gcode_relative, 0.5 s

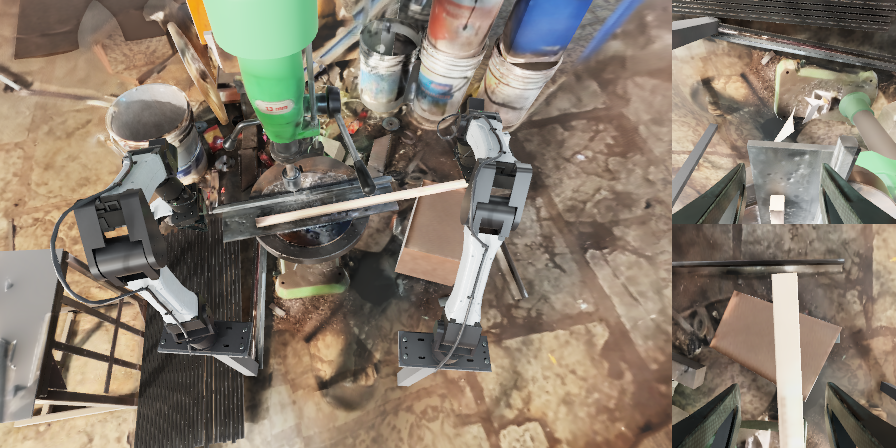R 480 -390 57, 14 -36 -92, -97 -25 -5, 55. L 278 334 70, 3 -17 -98, 96 28 -2, 50. Camera -172 -37 901, 48 3 -88, 6 -100 0

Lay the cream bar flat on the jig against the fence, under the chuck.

T1 G91 G1 X3.7 Y-13.1 Z-16.8 A-0.2 B0.3 C0.2 S55.4
T2 G91 G1 X0.0 Y0.0 Z0.0 A0.0 B0.0 C0.0 S49.7
